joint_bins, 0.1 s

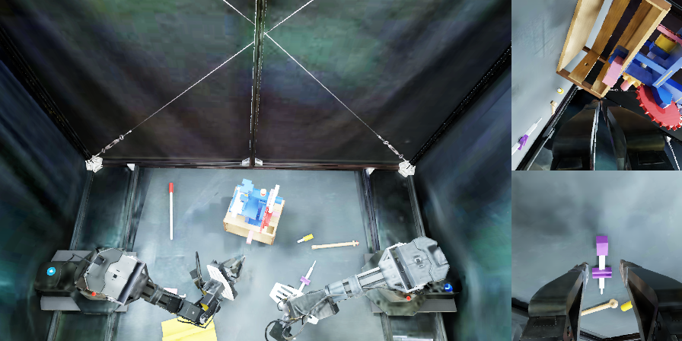R joints 16 12 21 -10 67 -37, -54 -145 54, 21 -14 -97, 52 85 -1, 31. L joints -20 26 32 92 72 92, 59 28 87, 82 -52 -25, 45 32 83, 0. Camera -214 21 1231, 45 -3 -89, 0 -100 3

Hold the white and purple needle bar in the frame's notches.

128 128 128 128 127 129 139 128 128 128 128 128 128 0
